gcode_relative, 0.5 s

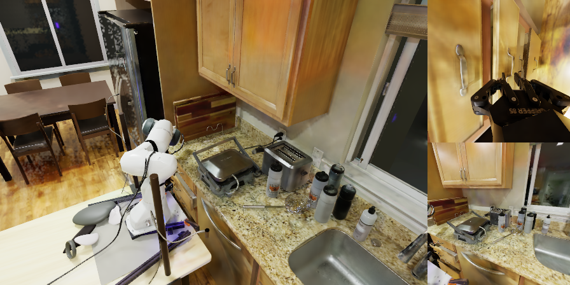R 254 486 -215, 69 -20 -70, -72 -1 -70, 28. Camera -223 -925 1085, 44 72 -54, 85 -52 0

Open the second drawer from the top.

G91 G1 X-2.4 Y-7.5 Z-6.0 A-0.1 B0.3 C-0.3 S28.2
